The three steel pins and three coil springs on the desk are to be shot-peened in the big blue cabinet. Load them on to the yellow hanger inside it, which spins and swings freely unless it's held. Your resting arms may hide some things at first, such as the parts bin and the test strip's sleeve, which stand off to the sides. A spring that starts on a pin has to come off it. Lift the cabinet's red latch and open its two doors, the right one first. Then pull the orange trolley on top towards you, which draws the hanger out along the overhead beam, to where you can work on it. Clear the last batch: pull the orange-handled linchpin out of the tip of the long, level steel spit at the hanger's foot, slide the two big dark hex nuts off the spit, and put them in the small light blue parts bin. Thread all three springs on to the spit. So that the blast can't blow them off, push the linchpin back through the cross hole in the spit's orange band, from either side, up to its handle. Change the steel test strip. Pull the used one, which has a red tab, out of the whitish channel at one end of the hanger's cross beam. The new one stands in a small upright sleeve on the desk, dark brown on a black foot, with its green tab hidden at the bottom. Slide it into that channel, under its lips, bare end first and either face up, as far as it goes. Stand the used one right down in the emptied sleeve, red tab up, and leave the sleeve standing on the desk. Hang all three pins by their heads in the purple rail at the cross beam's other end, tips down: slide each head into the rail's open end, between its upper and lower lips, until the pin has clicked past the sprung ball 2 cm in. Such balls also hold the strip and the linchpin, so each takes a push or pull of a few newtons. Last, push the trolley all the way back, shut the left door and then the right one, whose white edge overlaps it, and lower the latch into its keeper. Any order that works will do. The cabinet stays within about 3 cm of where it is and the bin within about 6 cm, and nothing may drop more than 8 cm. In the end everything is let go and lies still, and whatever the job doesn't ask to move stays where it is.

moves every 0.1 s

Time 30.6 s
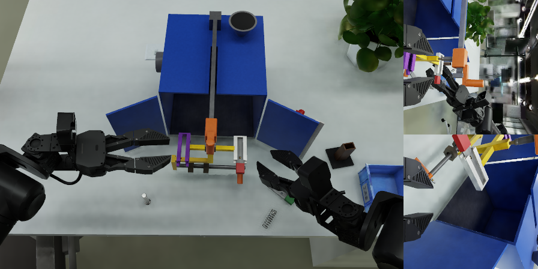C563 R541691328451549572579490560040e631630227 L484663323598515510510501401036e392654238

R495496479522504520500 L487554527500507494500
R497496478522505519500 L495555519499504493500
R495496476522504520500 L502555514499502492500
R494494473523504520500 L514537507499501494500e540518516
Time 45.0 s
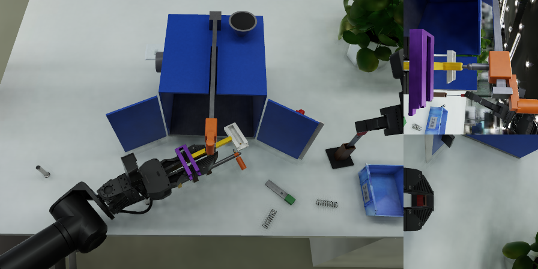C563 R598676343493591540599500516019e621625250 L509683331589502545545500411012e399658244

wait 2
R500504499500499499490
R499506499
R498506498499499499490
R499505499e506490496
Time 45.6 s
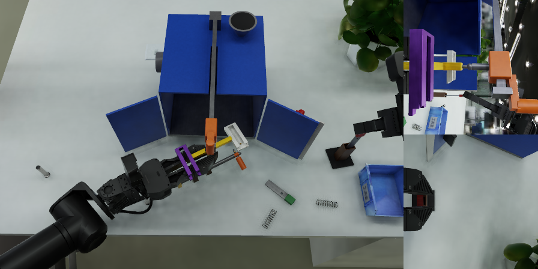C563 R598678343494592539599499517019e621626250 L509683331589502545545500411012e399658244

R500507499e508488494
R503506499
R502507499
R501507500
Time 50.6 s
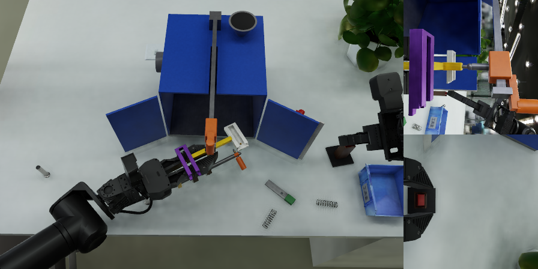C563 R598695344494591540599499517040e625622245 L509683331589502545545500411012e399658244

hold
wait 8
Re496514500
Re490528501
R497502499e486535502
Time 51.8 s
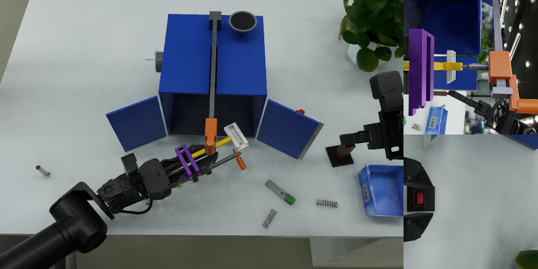C563 R599694344496591541598497517040e622628246 L509683331589502545545500411012e399658244

R497503498e483534503
R497502499e487524503
R497501500
hold
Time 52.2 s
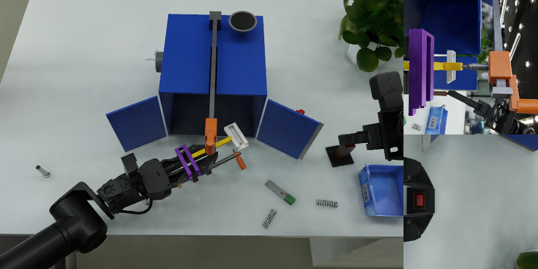C563 R598694344494591541599499517040e618636247 L509683331589502545545500411012e399658244

hold
R501502499
R501502499
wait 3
R500482498
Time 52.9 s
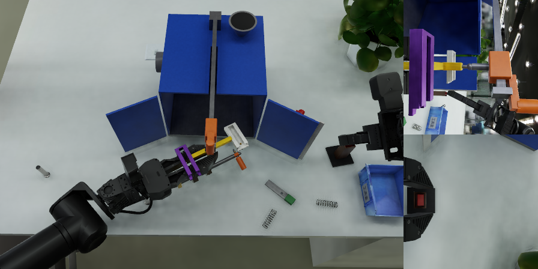C563 R598694343495592540599498517040e619636247 L509683331589502545545500411012e399658244

R500464496
R492465489504502501500
R484478480507504502500e525492469
R477499465509504502500e534494447
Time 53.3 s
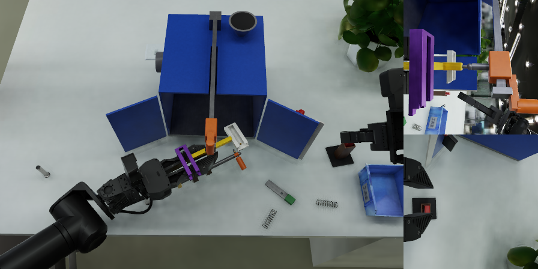C563 R593681339494588548599500512040e623633240 L509683331589502545545500411012e399658244

R476509455510503500500
R468520451511498502500
R471522457512496502500
R480518468507496501500
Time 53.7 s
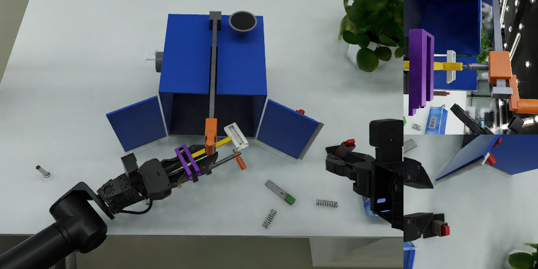C563 R583686325492578562599501512040e632632217 L509683331589502545545500411012e399658244

R478523469508492502500
R485516480508493502500
R480526468509491503500
R478526470515486505500
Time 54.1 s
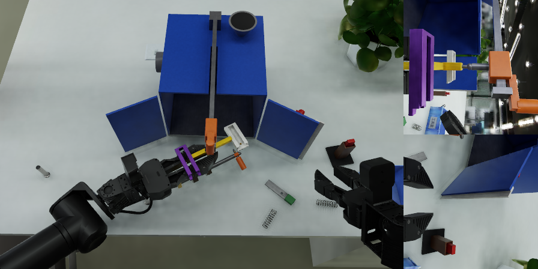C563 R575692318480565573596500526040e631636200 L509683331589502545545500411012e399658244

R476535460513482507500
R486533465511478507500
R492533469508475507500
R500534474507474506500
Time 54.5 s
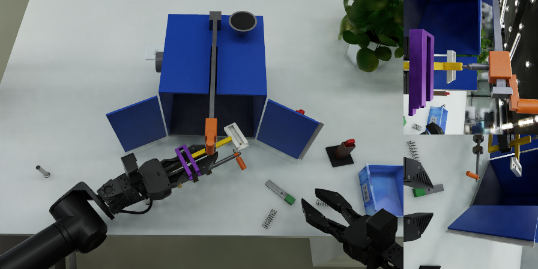C563 R567702306448548571581501559040e626639182 L509683331589502545545500411012e399658244

R500531477508473506500
R503520488505485503500
R504509499501497500500
hold
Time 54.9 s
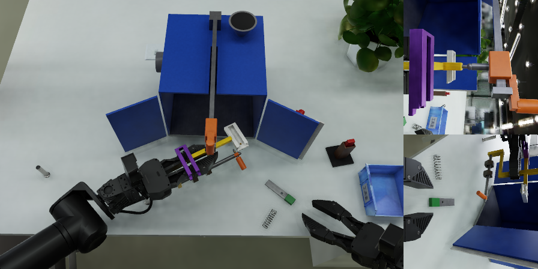C563 R568708301434542563569500572040e626642184 L509683331589502545545500411012e399658244

hold
hold
R493504506
R487507512
R491505509
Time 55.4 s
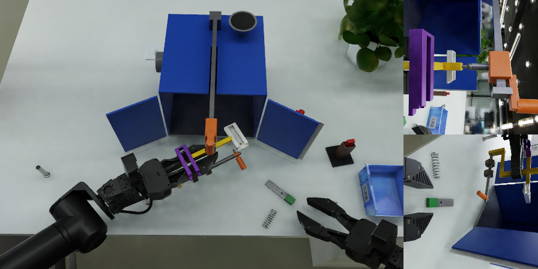C563 R565710304434542562569500573040e625644187 L509683331589502545545500411012e399658244

R492504508
R492506509
R491505510
R495503506
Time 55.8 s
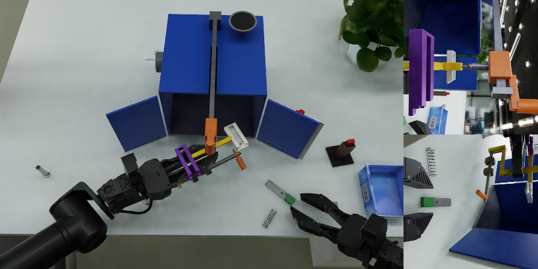C563 R562711307434542562569500573040e624647189 L509683331589502545545500411012e399658244

R496503505
R496504505
R495503505
R495503505
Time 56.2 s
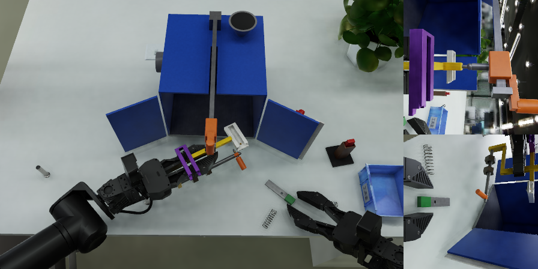C563 R560713309434542562569500573040e623649191 L509683331589502545545500411012e399658244

R495504505
R496504505
R498502503
hold
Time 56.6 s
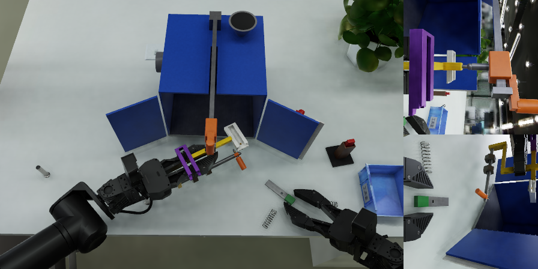C563 R559713310434542562569500573040e622651192 L509683331589501545545500411012e399658244

R500501500500501500461
R500501500500501500461
R499501499500500500471
R499501499499500500483
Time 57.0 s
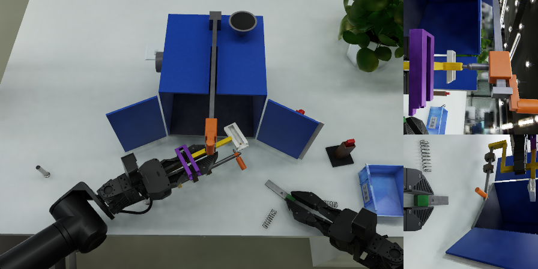C563 R559713311434542563569500572019e622651192 L509683331589502545545500411012e399658244

R500501499499500500483
R500501499500500500483
hold
hold
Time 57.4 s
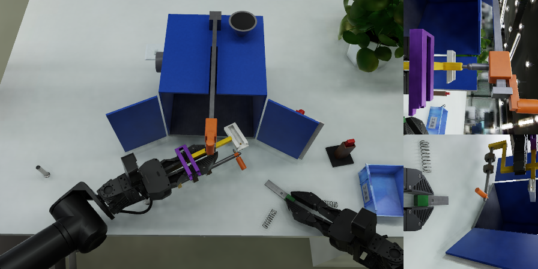C563 R559713311434542563569500572019e623650192 L509683331589501545545500411012e399658244

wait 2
R500483500
R500466500
R499471501
R499489500
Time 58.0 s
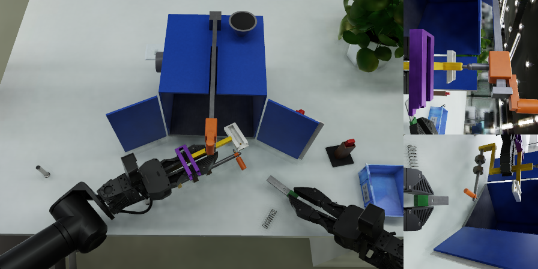C563 R559705310434542563569500572019e626645191 L509683331589502545545500411012e399658244

R489483496500505500490
R478464495502511501490
R468453490503511501490
R469456489502511501490
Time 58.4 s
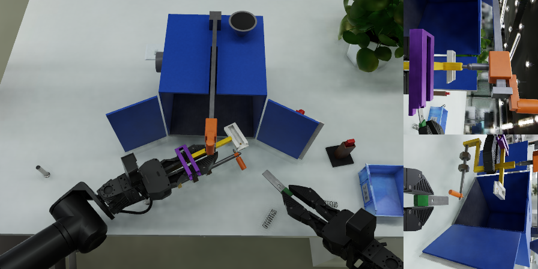C563 R552693309445541573580499560019e626643187 L509683331589501545545500411012e399658244

R469454490502511501490
R469454490502512502490
R470457494503510502490e490519504
R470463497503508502490
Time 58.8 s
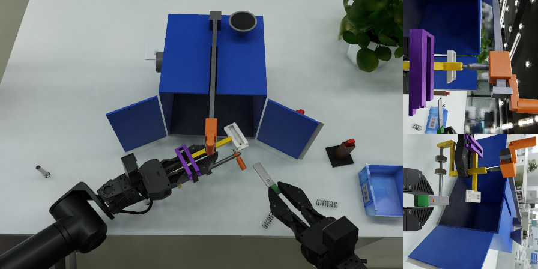C563 R542678306459539582589498545019e623647187 L509683331589501545545500411012e399658244

R479476504502504501490
R486487506
R494495508
R496498507
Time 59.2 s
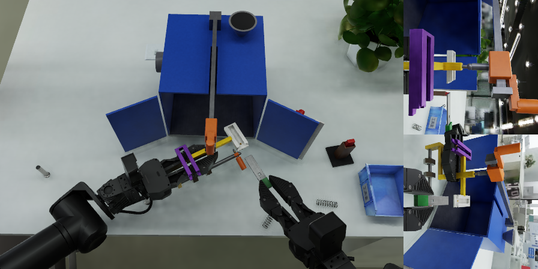C563 R537674308460538583590498544019e621652192 L509683331589501545545500411012e399658244

R496498507
R496498508e501502512
R497498505e502499510
R499498502
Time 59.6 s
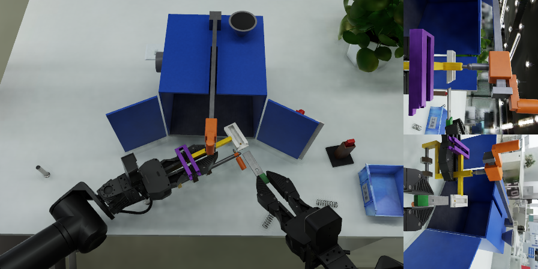C563 R536674310460538583590498544019e621653195 L509683331589501545545500411012e399658244

hold
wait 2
R499498502
R498497504
R498497505
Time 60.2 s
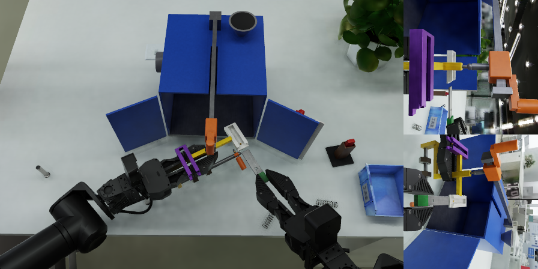C563 R535673311460538583590498544019e621654197 L509683331589501545545500411012e399658244

R498497505
R497498506
R497500507
R498501505
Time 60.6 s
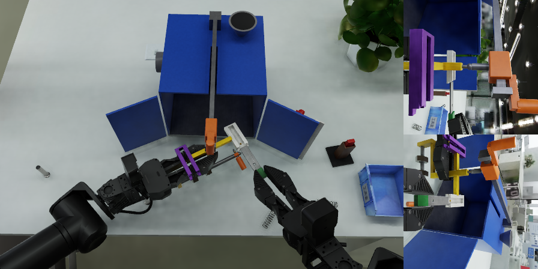C563 R534673313460538583590498544019e620655199 L509683331589501545545500411012e399658244

R499502502
R499502500
R499503500e503496502
R498502503e502498505
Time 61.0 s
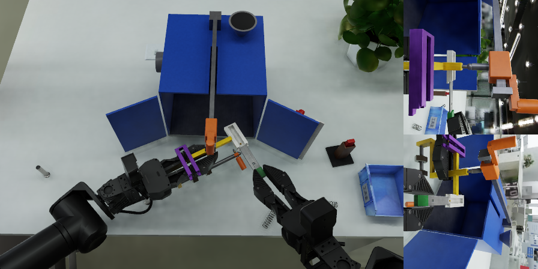C563 R534673314460537584590498544019e620655200 L509683331589501545545500411012e399658244

R497502505
R498501504
R498501504
R497501506
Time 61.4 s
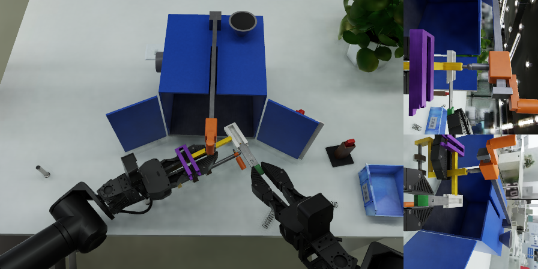C563 R533673316460538584590498544019e619656202 L509683331589502545545500411012e399658244

R497501506
R498501505
R497501506
R497501505
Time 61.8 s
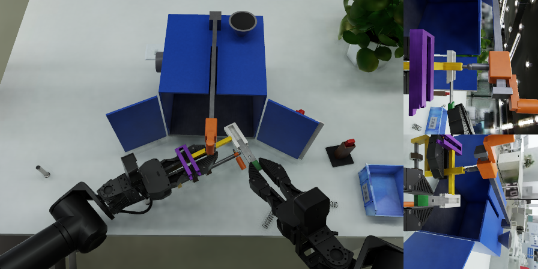C563 R532673318460538584590498544019e618658205 L509683331589502545545500411012e399658244

R497501506
R497501506
R498501505
R498501505
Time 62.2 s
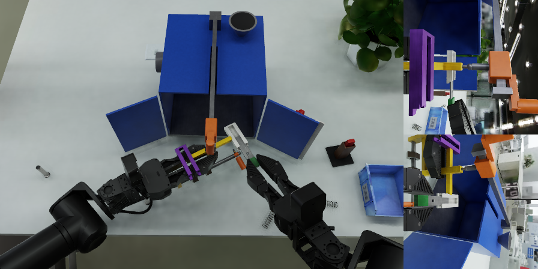C563 R531673320460538584590498544019e616660207 L509683331589502545545500411012e399658244

R497501506
R497501506
R497501506
R497501506
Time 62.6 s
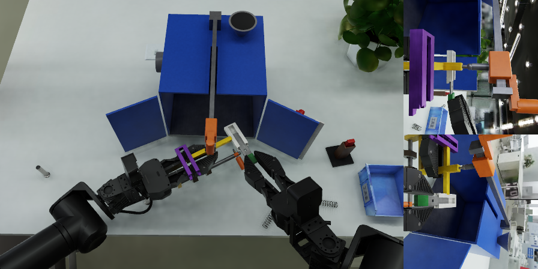C563 R530673323460538584590498544019e615661209 L509683331589502545545500411012e399658244

R498501505
R498501506
R497501507
R498501506
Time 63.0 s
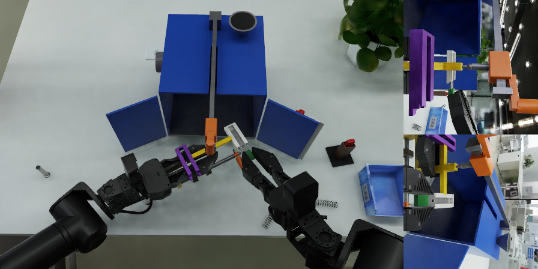C563 R529673325460538583590498544019e613662212 L509683331589502545545500411012e399658244

R498501505
R497501506
R498501506
R498501506
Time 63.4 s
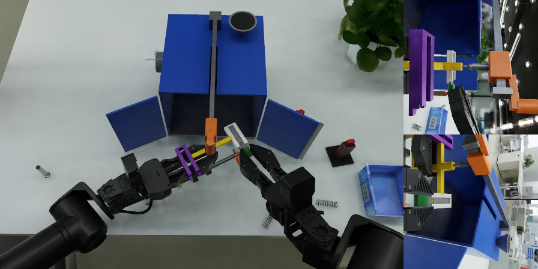C563 R528673327460538583590498544019e612663214 L509683331589502545545500411012e399658244

R497501507
R498500506
R500500500
R500500500 L502500498
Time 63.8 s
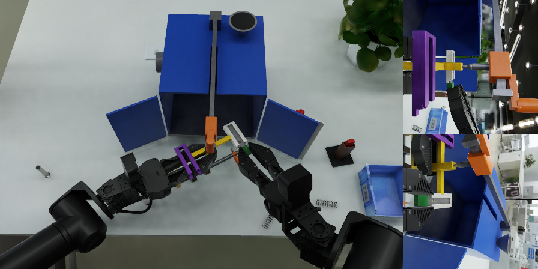C563 R527674328460538583590498544019e611664215 L509683331589502546546500411012e399658244

L502500498
L502500498
L502500498
R500500501500500500523 L502500498
R500500501500500500523 L502500498
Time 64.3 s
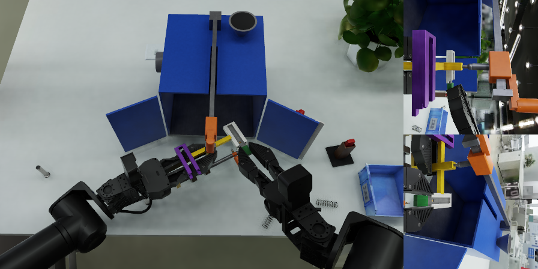C563 R527674328460538583590498544026e611664215 L509683331589502546546500411012e399658244

R500500500500500500520 L502500498
R499500500500500500508 L502500498
R499499500 L502500498
L502500498
